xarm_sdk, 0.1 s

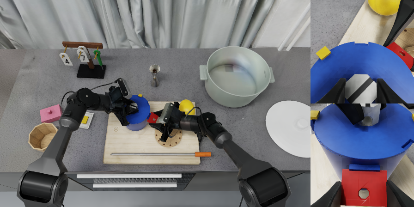R 364 10 90, 31 81 -50, 93 -35 1, 44. L 396 90 133, 27 -64 -72, -92 -38 -1, 28. Camera 3 -2 870, 48 1 -87, 0 -100 -1
right.set_servo_cartesian([363.5, 9.8, 89.6, 178.9, -59.9, 70.2])
right.set_gripper_position(374)
left.set_servo_cartesian([396.0, 89.7, 132.8, -179.2, -43.6, -68.2])
left.set_gripper_position(239)

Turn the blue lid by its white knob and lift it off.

right.set_servo_cartesian([358.3, 11.8, 90.0, 179.3, -57.5, 65.5])
right.set_gripper_position(280)
left.set_gripper_position(186)
